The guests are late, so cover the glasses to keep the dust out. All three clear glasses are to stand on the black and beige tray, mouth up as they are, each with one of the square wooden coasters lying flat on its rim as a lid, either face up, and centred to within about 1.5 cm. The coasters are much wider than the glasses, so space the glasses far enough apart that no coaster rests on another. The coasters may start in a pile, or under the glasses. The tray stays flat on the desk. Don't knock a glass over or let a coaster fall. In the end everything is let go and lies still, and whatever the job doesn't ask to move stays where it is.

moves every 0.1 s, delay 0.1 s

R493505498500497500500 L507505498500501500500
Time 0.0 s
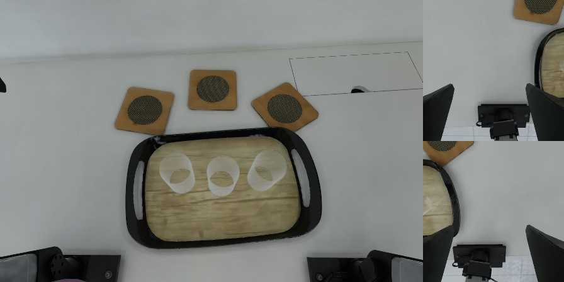C567 R592564295503589546600497499087 L414563296500588548600501499087

R486510496501495500500 L515509495500502500500
R470520490502489501500 L532518489501505500500
R455525485504484501500 L545521483504507500500
R444532479504480502500 L556526477504509499500
R440536478503479502500 L559529475504510499500
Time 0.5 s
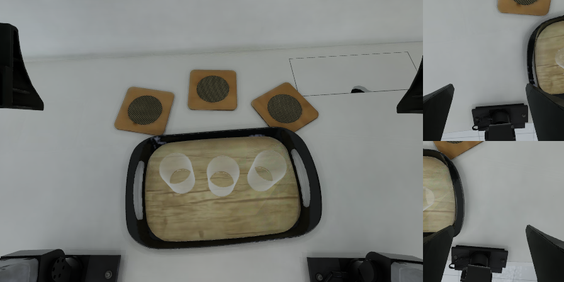C567 R582572292497588548599497512087 L427572293506588547599500488087

R438540477502479503500 L561531475503512499500
R439541477502479503500 L561531476503513499500
R440542476502480503500 L561531477503514499500
R441541476502480502500 L560531477503514498500
R444539478502482502500 L556531479503516498500
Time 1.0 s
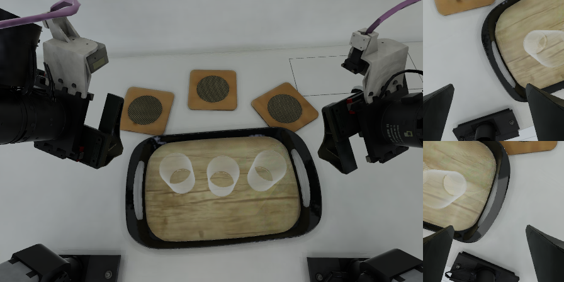C567 R555590283476585547589499546087 L456587283520586546592500460087

R448537479502484501500 L551531480503518498500
R463528484501489501500 L541530484504521499500
R475520488501493501500 L533530487503524499500
R487511494 L521524491502522501500
R494506496 L515518491501520501500
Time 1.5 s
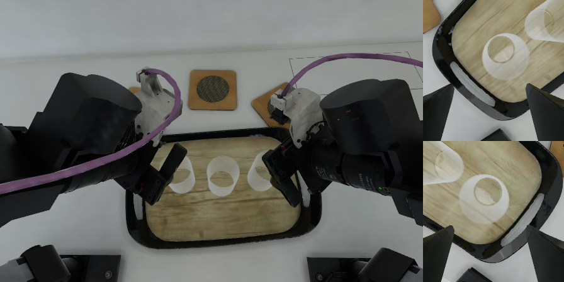C567 R537602277464583543576499565087 L475600277535583543577500437087

R498503499 L510509494501514500500
R498501500 L507504495500510499500
R498501500 L505501497500506499500
R498501500 L505499498500505499500
R498502499 L504499498500504499500
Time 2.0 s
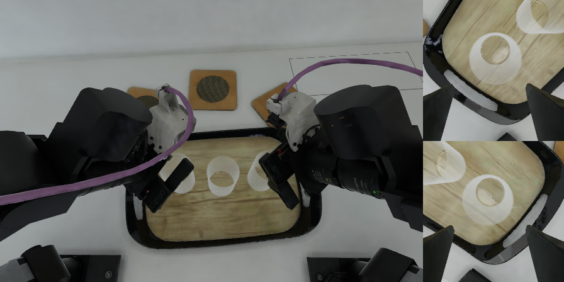C567 R536603276464583543576499565087 L477604275539583539569501428087

R499501499 L504499498500503499500
L503499499
L503499499
hold
hold
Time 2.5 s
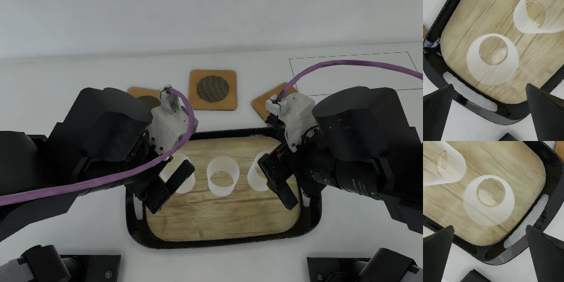C567 R536603276464583543576499565087 L478604275541583538567501426087

hold
hold
R498505502 L502504502
R496509504 L504508504
R493520506 L506519505
R491527508499499499500 L508530506
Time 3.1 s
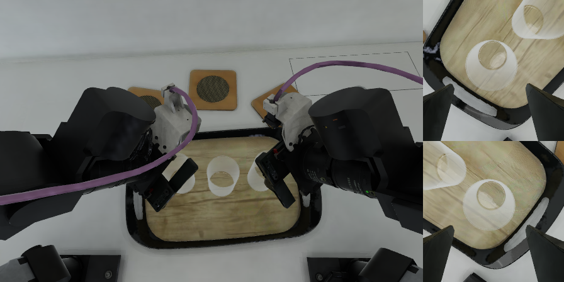C567 R534605278464582544576499565087 L480604276542582539567501426087

R491533508 L508536505
R493535507 L506538504498500502500
R495530505 L503532503
R497525503 L501527502
R499515501499499499485 L499518500498500502485
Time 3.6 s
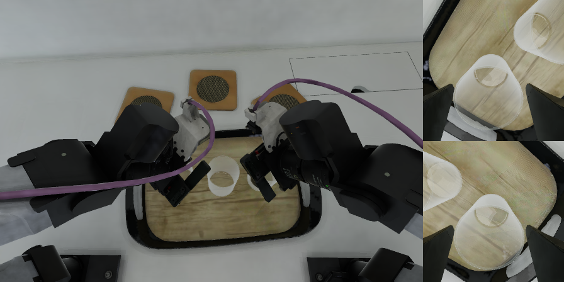C567 R531618282464583543576499565087 L484617280543582538566501425087

R500509500499499499485 L498511499499500502485
R500504500500499500477 L498506499499500501477
R499502500500499500486 L498504499500500501485
R500502499500499500492 L497504499499500501492
R500502499499499500492 L497504499499499501492
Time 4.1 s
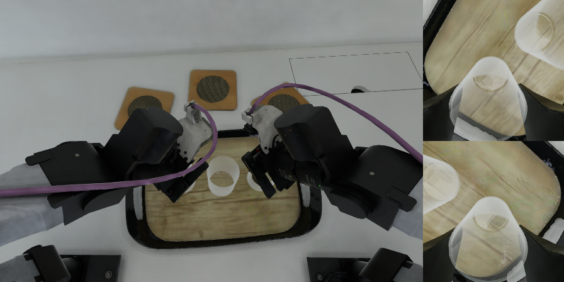C567 R530620282464583543576499565067 L485620280542582538566501425067

R500502499499499500492 L497504499499499501492
R501498498500499500488 L497500498
R501494498 L496496497
R506486492 L493488489499501501490
R510478486 L489480481500503501490
R516476478501498501490 L487477469501506499490
R516474476504498504490 L487476464503508496490
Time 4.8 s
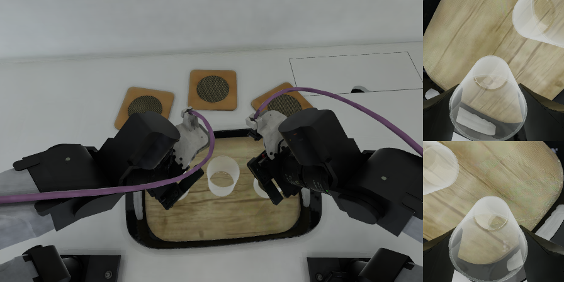C567 R534619277467586539576499565067 L481619274540585534564501423067

R517483474504497504490 L486484463503509496490
R518494473503497503490 L486492465503509496490
R512501481502498502490 L490498475502507497490
R507501488 L494499484502504498490
R502498495 L499496494502502498490
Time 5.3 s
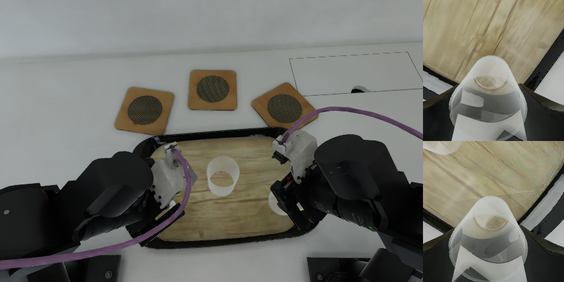C567 R542617267465584541574499567067 L475617260545584530555500416067

R500496498 L500494499
R499494500 L500492502502499497490
R499494500 L500492502502499497490
R499494500 L501492502502499497490
R499494500 L501492502502499498490
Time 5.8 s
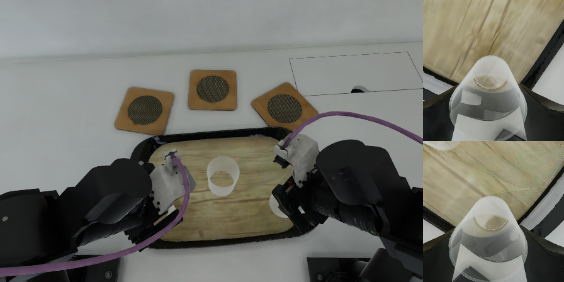C567 R542618266464584541574499567067 L475618259545584529553500415067

R499495501 L501493502
R499496501 L501494502
R499497501 L501495502
R499497501 L502495502
R499497501 L502495502
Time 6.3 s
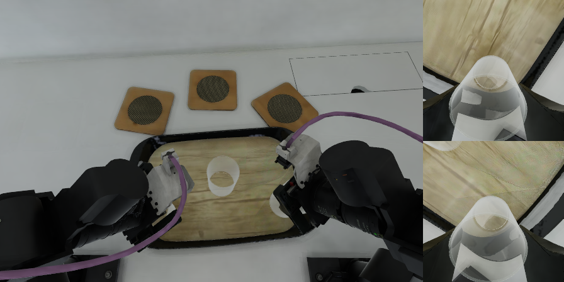C567 R542617266464584541574499567067 L475617258546584529553500415067

R499497501 L502496502
R499497501 L502496502
R499497502 L503496502
R499497502 L503496502
R499497502 L502496502
R499497502 L501498501
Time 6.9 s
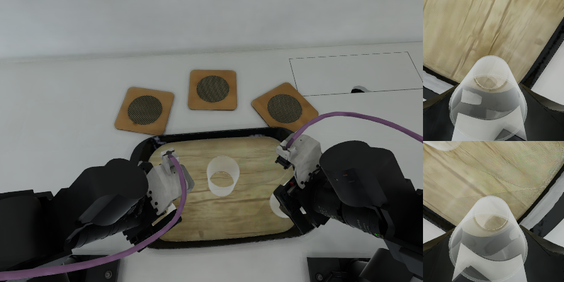C567 R542617266464584541574499567067 L475617259547583530553501415067

R499497502
R499498501
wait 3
R500504500 L500504500
R500508500 L500508500
R500510500 L500510500
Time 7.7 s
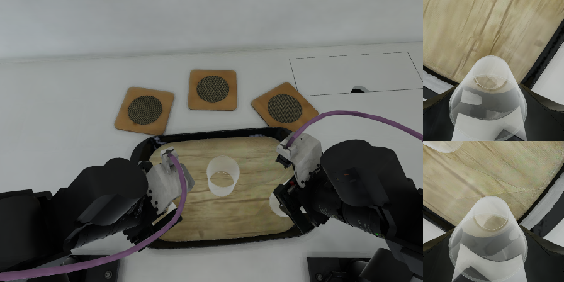C567 R542616266463583542574499567067 L475616259547583531554501416067

R501514498 L498514499
R504516496498500498521 L495515497498500502521
R505516495497500497521 L493516496498500503521
R505514495497500497515 L492517495497500504515
R505515494497500497500 L492517495497500504500
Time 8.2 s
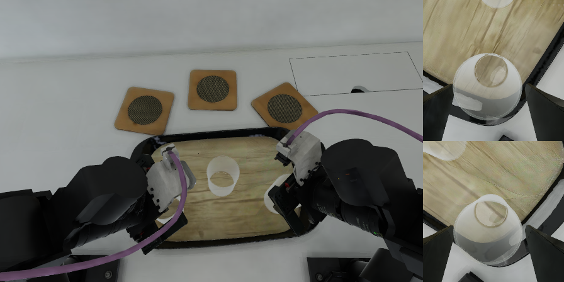C567 R541616268461581544574499567086 L477615260550581532554501416086

R505515494497500497500 L492517495497500504500
R505515494497500497500 L492517495497500504500
R507507492497500497500 L490510493497500503500
R508497491 L489500493498500502500
R512481486 L484483490
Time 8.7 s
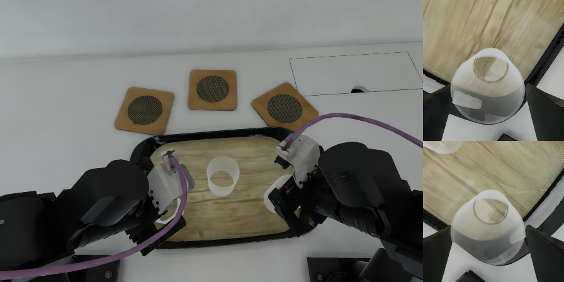C567 R542618266463583542574499567086 L475618259547583531554501416086

R514464484 L481469487
R508445489504498504500 L482454488501501497500
R502436493505497505500 L486443492502500494500
R487437502504494504500 L487448500496497492495
R475442508503491503500 L487456507491494492495
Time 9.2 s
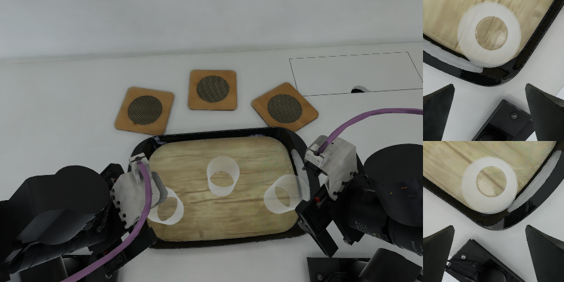C567 R548603259464584540573499568086 L464607253543585529555500417086

R457459517501489501500 L489467518484493490487
R446475521500488500500 L493476525478494489490
R440496523500489500500 L494483538476496487487
R439508524500490501500 L495485546477498485492
R448523520500493500500 L495486549483500484490
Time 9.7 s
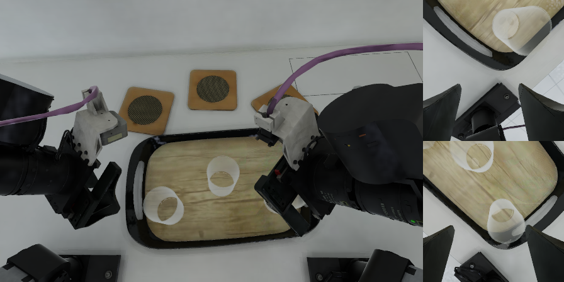C567 R528592268458584536564499577086 L455598264542590514574476437067

R454529518501495501500 L495487549488501485494
R468527511500496500500 L497487539494502487495
R482527505499498498500 L499488532497502489500
R493519500498499498500 L502489518500502491500
R497510499 L504490511503502493500
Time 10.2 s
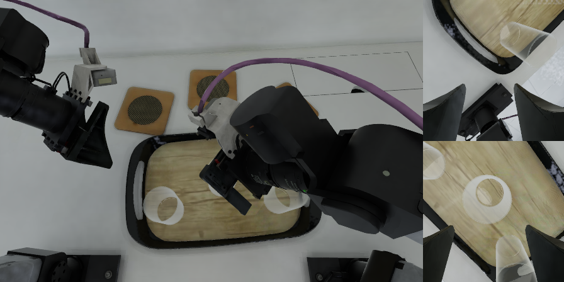C567 R512602275455582534559499581086 L450598281550586499574456448058

R500506498 L505491505503502494500
R500505499 L504491505503502495500
R500505499 L504491504503502495500
R500505498 L504491504503502495500
R500504498 L503493503502501496500
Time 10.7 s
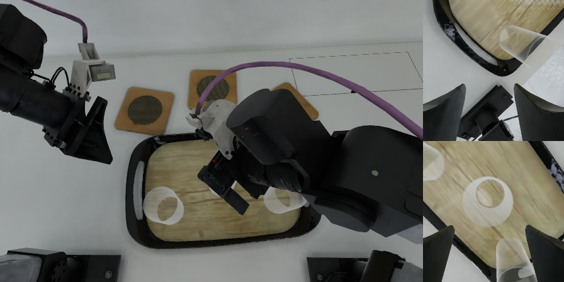C567 R511603275455583534559499581086 L451597282553585499572455447058

R500502499 L502495502
L501498501
hold
hold
hold
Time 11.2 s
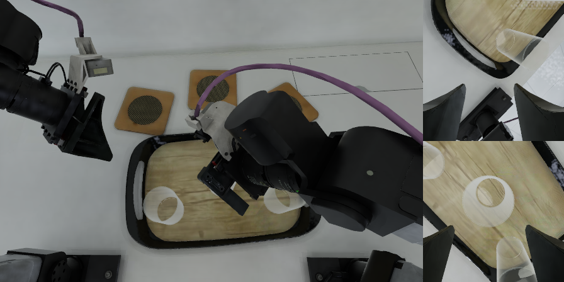C567 R511604274456583533559499581086 L452595283555583500570454446058

R498505501 L498504504
R495509502 L496506508498499500500
R491520504 L493513518496498499500
R488528506 L490517526495498499500
R489533506 L488522532494497499494
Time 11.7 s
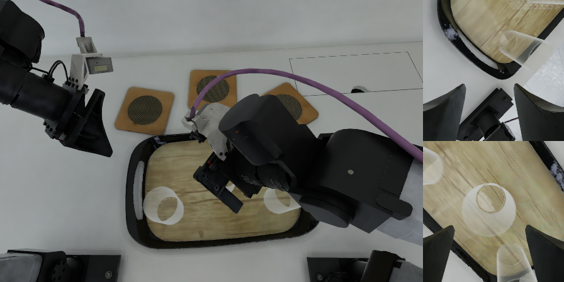C567 R509608276455582534559499581086 L450598286556583498571451449058

R491534505 L487524536494497498494
R493528503 L487525538494497498494
R496522502 L487525539495497498500
R498513501500500499491 L487525538495498498500
R500506501500500499491 L487524537495498498500
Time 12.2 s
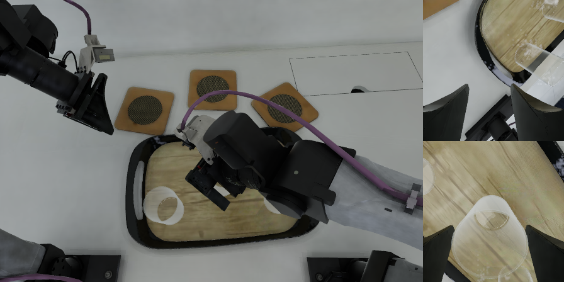C567 R505620278455583533558499581085 L444608302558581492572445459051

R500502501500500500479 L487525537494497497495
R500501501500500500484 L487526535493497497495
R500498501500500500484 L487526536493497497494
R500496501500501500488 L488526537493497498500
R500489507500502500488 L489525535494497498500
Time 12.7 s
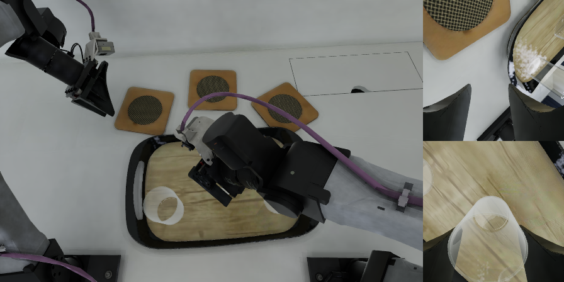C567 R505621278455583533558499581067 L438619318561578487572439468044

R500481514500504500488 L489525533495497498500
R500477531501507501490 L491520524496497499500
R496473548503511503490 L494515518497498499500
R496477557504512504490 L498508508
R497484555504512504490 L500505504
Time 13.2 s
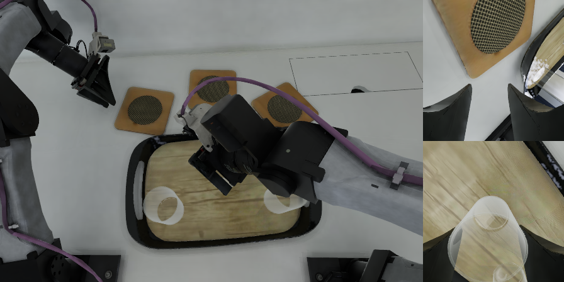C567 R506619285460586533563499578067 L433626330563576485572435475043

R498491542503509503490 L501503500
R498492531503506503490 L501503500
R496488522504504503490 L501504499
R495483518505503504490 L501504499
R495483516504502504490 L501504498
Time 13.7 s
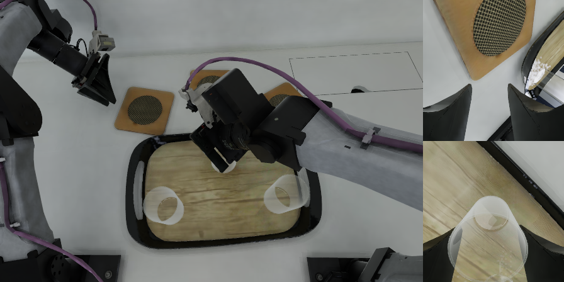C567 R506621294464586535569499573067 L433627331563576485572435474043

R495483515504502504490 L501503499
R496483516504502504490
R496484515504503504490
R497487512504502503490
R498492506502501502490
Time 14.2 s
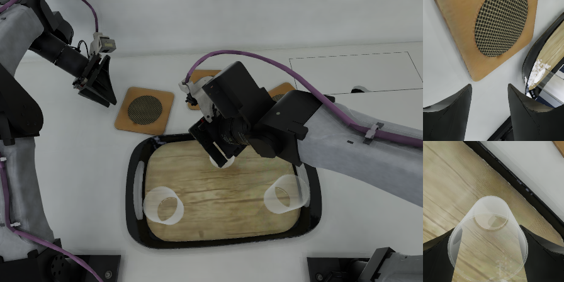C567 R506618297462585538570499572067 L433627330563576484572435475043

R499495503
R500496502
R500497501
hold
hold
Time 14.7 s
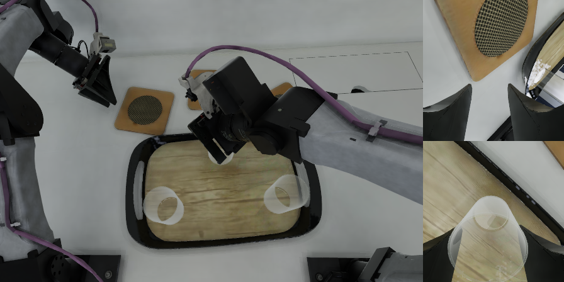C567 R505617298462584539570499571067 L433627330563576484572435475043

hold
R500502500
R500505501
R500507502
R501511501
R502514499
R503517497
R504518496498500497490
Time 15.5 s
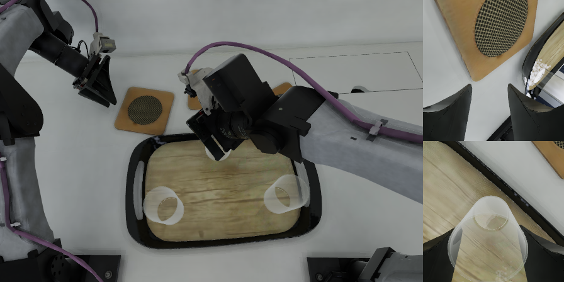C567 R504616300459581542571499571067 L433627330563576484572435475043

R506518495497500496490
R506518494497500496520
R506518493497500496520
R506518493496499496515
R507518492496499496500
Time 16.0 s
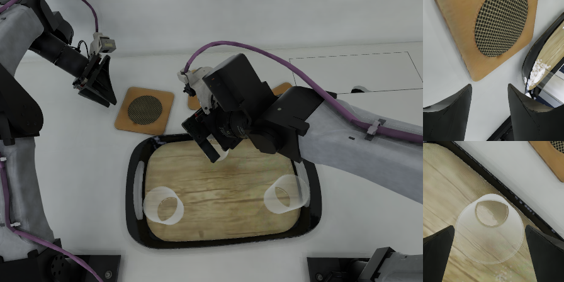C567 R503616300459581542571499571086 L433627330563576484572435475043

R505514494497499497500
R504509496
R504498496
R506490494
R513475488
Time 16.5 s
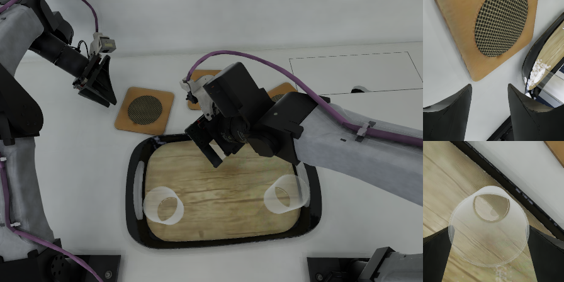C567 R505620298462584539571499571086 L433627330563576484572435475043

R517458484
R514439486503502504500
R509431491504503506500
R490428506504508508492
R476427518503513511492
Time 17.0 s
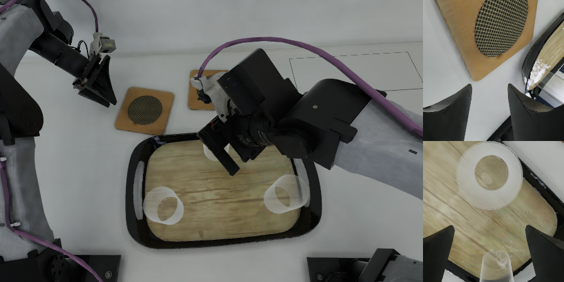C567 R513608291466587535571500570085 L433627330563576484572435475043

R459442532500522513484
R450465539496528513489
R442486543492532512481
R437492543491535513487
R436494543493535515482
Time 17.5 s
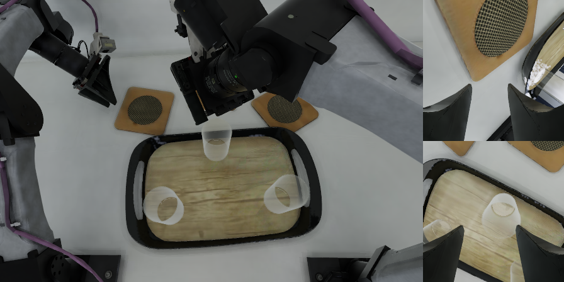C567 R496592306467585541587511547059 L433627330563576484572435475043

R439497541494535515489
R451514533496529513489
R458530527498524512495
R470548516498517508495 L500502499
R477558511499513506500 L500504499
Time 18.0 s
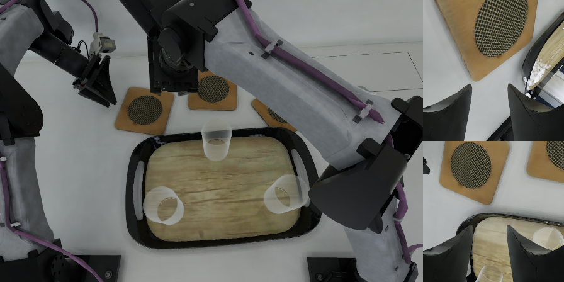C567 R476602322470584545596527513040 L433628330563576484572435476043

R485566504498510502500 L500509500501500501500
R489572501497508500500 L500512502502500502500
R490563499497506499500 L500513501502500503500
R492553497498504499500 L499512502502501504500
R493537496 L498510502502501504500
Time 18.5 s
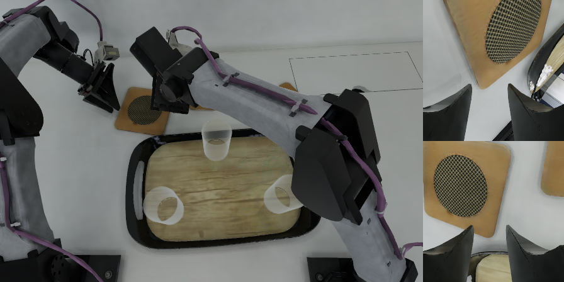C567 R471628326472584547595531502038 L433634329563576483572434477043

R494527496 L498509502503501504500
R495520495 L498510501502501503500
R496518495 L498508500502501503500
R496515495 L498509500502502503500
R496512495 L498510500502502503500
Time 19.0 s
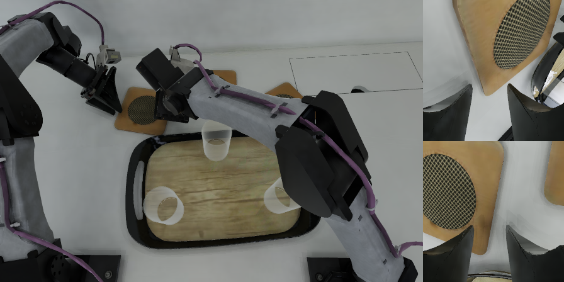C567 R470638326472583547595532500038 L434637330563576485573435478042

R496510495 L498510500501503503500
R497510495 L498510500501503503500
R497510494 L498510500501503503500
R497510494 L498510500501503503500
R497510494 L498510500501503503500
R497510494 L498510500501503503500
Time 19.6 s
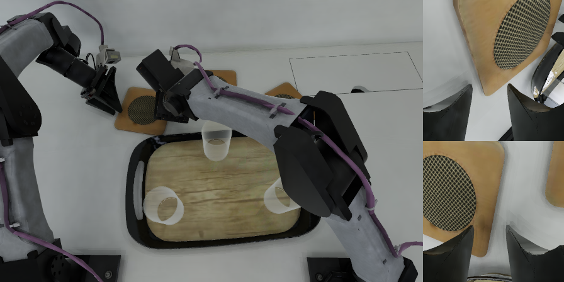C567 R469638326471583548595533500038 L434637330563576485573435478042

R498510494 L497510500501503503500
R499509494 L498510500501503503500
R499509494 L498510500501503503500
R499509495 L498510500501503503500
R500509495 L498510500501503503500
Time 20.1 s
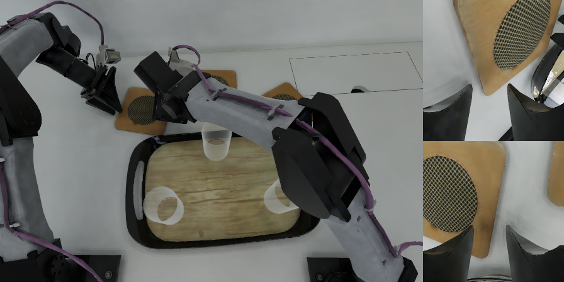C567 R469638326473582550595532500038 L434637330563576485573435478042

R500509495 L498510500501503503500
R500509495 L498510500501503503500
R500509495 L498510500501503503500
R500509495 L498510500501503503500
R500509495 L498510500501503503500
R500509495 L498510500501503503500
R500508495 L498510500501503503500
R499508496 L498509500501503503500
R498508497 L499508500501503503500
R496507500 L501507499501503503500
R494506502 L503507499501503503500
R491505502 L504507499501503503500
R490505502 L506507498501503503500
R489505501 L507507498501503503500
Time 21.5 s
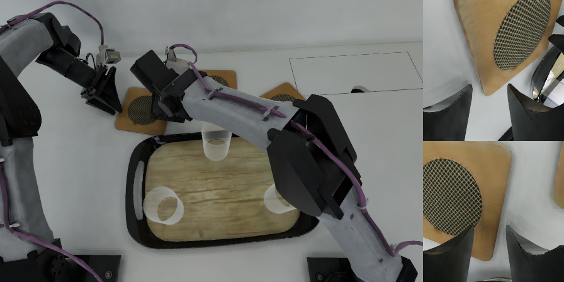C567 R467638327473583550595531500038 L434637330563576485573435479042

R488505501 L508507498501504502500
R500500500500500500500 L500500500500500500500
L500500500
R504501499
R504501498
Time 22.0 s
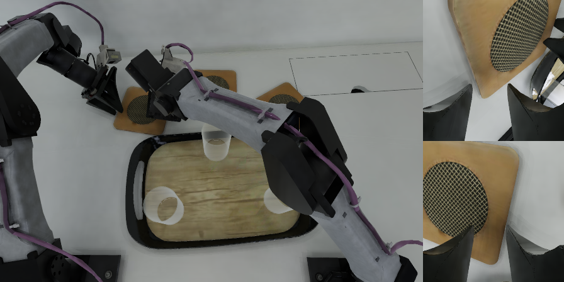C567 R465638328473582550595532500038 L434637330563576486574436479042

R504501498
R503501498498500499500 L501502501
R502502498 L501502501501501501500
R500503498497499498500 L502503500501503501500
R499503498496499498500 L503505500502504502500
R497503499497499499500 L504505500502504502500
R496503498497499499500 L505506499502505502500
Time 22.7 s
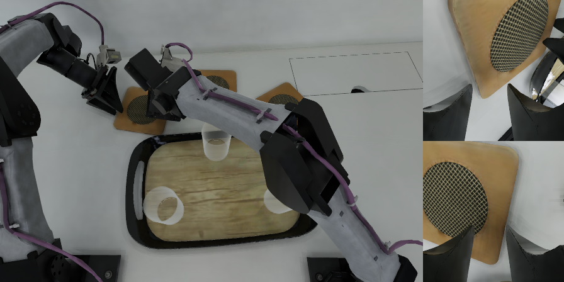C567 R465638328474583549595530499038 L434637330563576486574435479042

R495503498 L506506499502505502500
R493503498 L507506499502505502500
R492502498 L508506499502504502500
R492502497 L508506498502504502500
R493502497 L508506498501504502500
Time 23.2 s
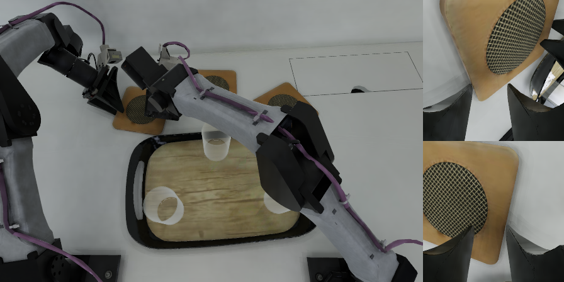C567 R464638328475584548596529499038 L435637330563577486574436478042

R492502497 L508506498501504502500
R492502497 L508506498501504502500
R492502497 L508506498501504502500
R493502497 L508506498501504502500
R493502497499498502500 L508506498500504502500
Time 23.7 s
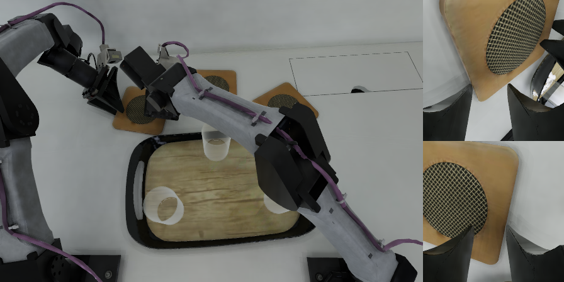C567 R464638328476584548596528499038 L435637330563577487574436478042

R493502497499498502500 L508506498500504502500
R493502497499499502500 L508506499500504502500
R493502497499499502500 L508506498500504502500
R493502497499498502500 L508506498500504502500
R493502497499498502500 L508506498500504502500
R493502496499498502500 L508506498500504502500
R493502497499498502500 L508506498500504502500
R493502497499499502500 L508506498500504502500
R493502496499498502500 L508506498500504502500
R493502496499498502500 L508506498501505501500
R493502497499498502500 L508505498502505501500
R493502496499498502500 L509505498505505500500
R493502496499499502500 L509505497508506499500
R494502496499498502500 L510504496509506498500
R494502496499498502500 L510504496510507497500
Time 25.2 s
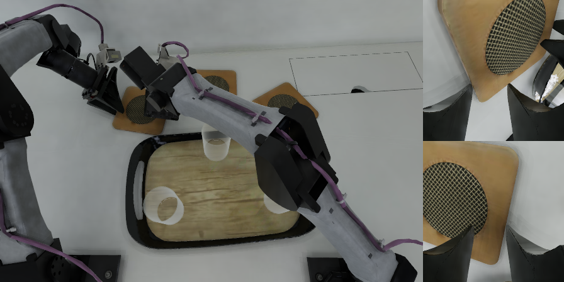C567 R464638328476584548596528499038 L435637329562578490574438475042

R494502496499498502500 L510503496510507496500
R495502496499498502500 L511503496510507495500
R495502496499498502500 L511503496511507494500
R495502496498498502500 L512502496511507493500
R495502496498498502500 L512502496511508493500
